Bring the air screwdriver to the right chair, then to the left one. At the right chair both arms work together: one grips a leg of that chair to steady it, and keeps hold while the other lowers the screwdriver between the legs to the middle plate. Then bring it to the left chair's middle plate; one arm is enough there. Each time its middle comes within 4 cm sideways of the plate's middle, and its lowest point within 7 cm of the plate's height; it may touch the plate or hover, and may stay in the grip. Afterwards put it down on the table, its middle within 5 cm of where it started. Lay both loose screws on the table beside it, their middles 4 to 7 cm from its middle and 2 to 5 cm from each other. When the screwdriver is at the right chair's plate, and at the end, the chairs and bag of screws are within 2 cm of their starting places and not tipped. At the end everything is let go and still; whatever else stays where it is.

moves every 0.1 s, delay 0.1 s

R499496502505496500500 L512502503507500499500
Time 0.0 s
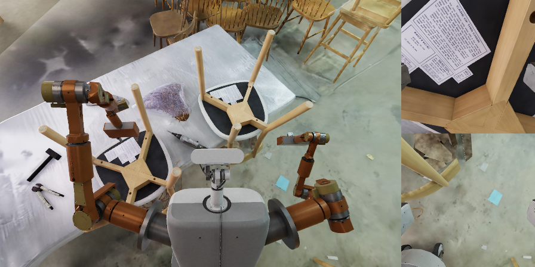C562 R628793384502595532600499497084e635790308 L397765379501600496600499502084e417618347

R500491503511491500500 L525504506515501498500
R499487504517487501495 L542503508521499498500
R498483505521483501495 L553501511525496499500
R497482505522482503495e524502448 L557500511522490500500
R497480506523481506500e524499444 L554501512518485500500e506513517
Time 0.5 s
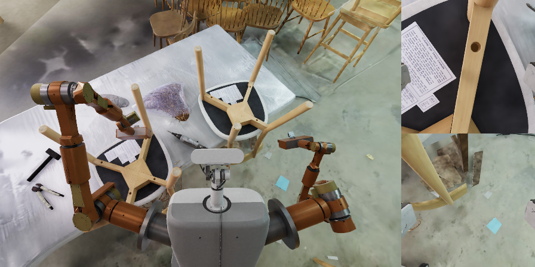C562 R626785387489581557598499520080e638791294 L416766384501595530600497508084e415615345

R497482503522480507494 L557508512512481499500e530521521
R497481504522481509495 L555514511509475498500
R496480504521481511494 L556519510506474498500
R495479505520480513495 L553521509503472497500
R496480505519480515495 L555522509499471498500e548530507
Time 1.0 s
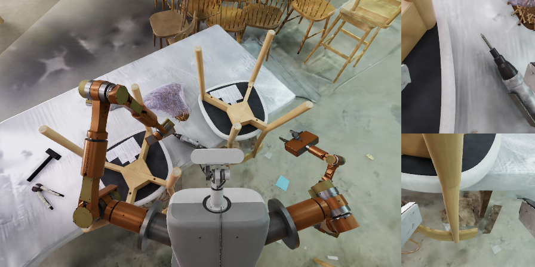C562 R623774391452548574583497556072e644791273 L445771390485588546586489549084e436626352

R497479505518480517495 L555523507496472498500e527537518
R497479505516482517495 L553522505494472500500
R497480504514483516500 L552522502490474501500
R499484503510487512500 L540516503492481501500
R501488503507491509500 L528513500493486502500
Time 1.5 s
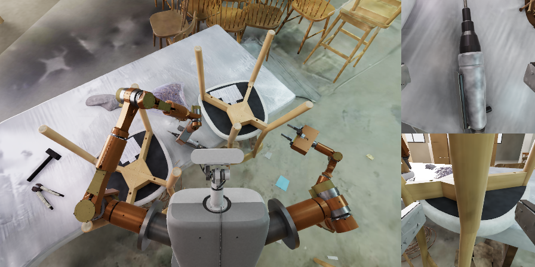C562 R620765394421507560560497580066e643791280 L473781394467591525551495586084e450645361

R501494501503496505500 L514507500496493501500
R502497500 L502502499
R502499499
R502499499
R502499499
R502500499
R502500499
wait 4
R493501505 L503510498500501500495
R487502510 L506520497500501500495
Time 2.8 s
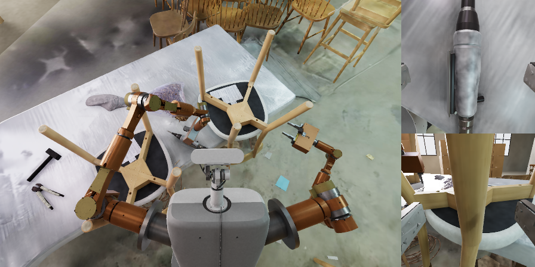C562 R620762395417500556556497583066e643791285 L478784394464591518543500590082e453654363

R483502513501500500495 L508530496500501500493
R481502515501500499495 L509536495500501500494
R482501513 L506532495500501500493
R485500510 L502524497500501500494
R489500508 L501517498500500501494
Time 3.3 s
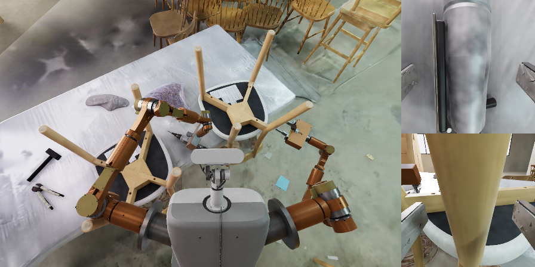C562 R611763401417500556556496583063e639792289 L482799392464591519545500589071e459665365

R492500506 L501512499500500500495e498514505
R496500503 L500506499e496508505
L500502500
hold
hold
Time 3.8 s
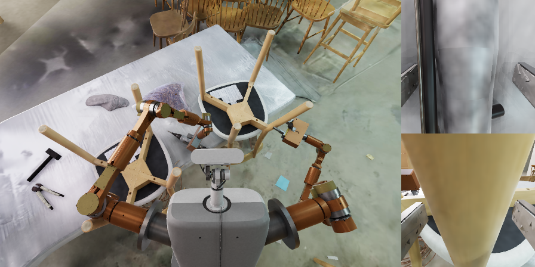C562 R608763403417500556555495583063e637792291 L482803392464591519546499589066e459669366

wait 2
R500500500500500500472 L500500500500500500460
R500500500500500500472 L500500500500500500460
R500500500500500500490 L500500500500500500476
R500500500500500500494 L500500500500500500485
R500500500500500500494 L500500499500500500485
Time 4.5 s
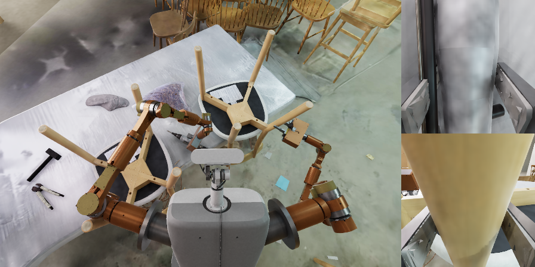C562 R608763403417500556556496583041e637792291 L482803392464591519546500589037e459669366

R500500500500500500494 L500500500500500500485
R499500500500500500504 L500484500
L501469500
L510454507500509500490
L520446514500517498490
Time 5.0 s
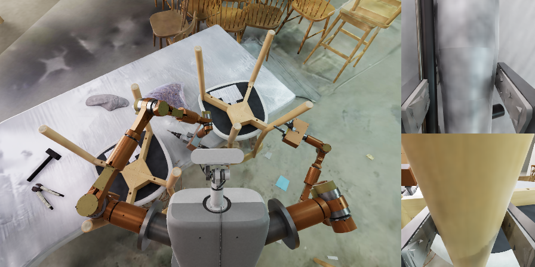C562 R608763403417500556556496583041e637792291 L483795392465592519548500588037e458664365

L532457521501525497490
L541470526501532497490
L545476526502535498490
L546477525503535498490
L547476527505534499490e494499503
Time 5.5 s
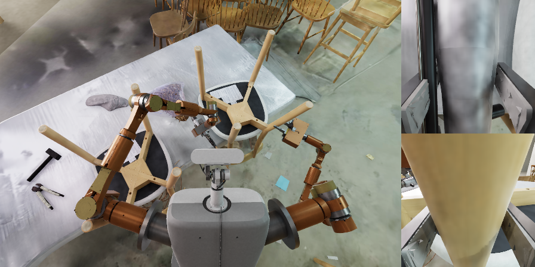C562 R608763403417500556556496583041e637792291 L502777403484592535587497549037e454653362

L548476527506534499490
L548477525507534500490
L549476526508534500490
L551475525510533500490
L553475524511532499490
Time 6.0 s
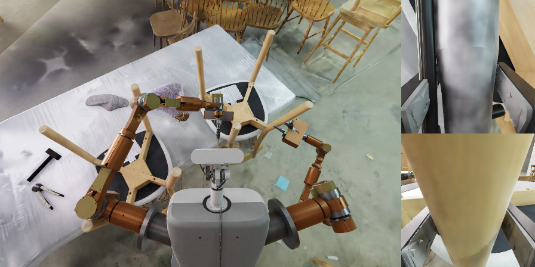C562 R608763403417500556556496583041e637792291 L529764417512587548599496483037e453654364

L555476523513531499490
L557478522514530499490
L546491517512524499490
L537505511509517498490
L521512505505510499490
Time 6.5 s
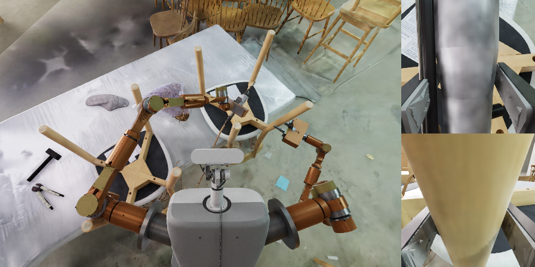C562 R608763403417500556556496583041e637792291 L556756428540575552576504435037e455662366

L510514502502504499490
L503508501
hold
hold
hold
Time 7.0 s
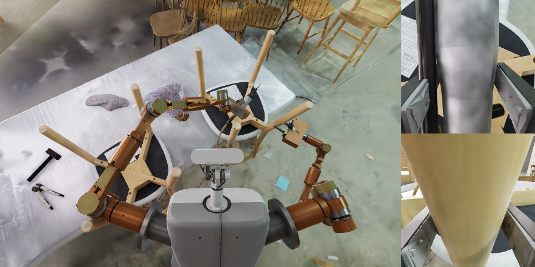C562 R608763403417500556556496583041e637792291 L560760429544573552572506431037e457667367

hold
hold
R501500500500500500521 L494487497498497500490
R500500500500500500521 L487474494496495500490
R500500500500500500506 L469479485492487501490
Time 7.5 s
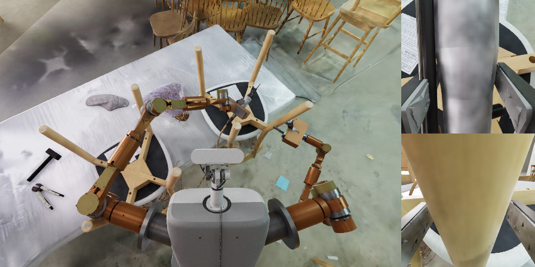C562 R608763403417500556556496583058e637792291 L559757428543574551573504432037e456664367

L450488476487478501490
L444497471486477502490
L444500472487476502490
L444502470488476501490
L445502469489476501490
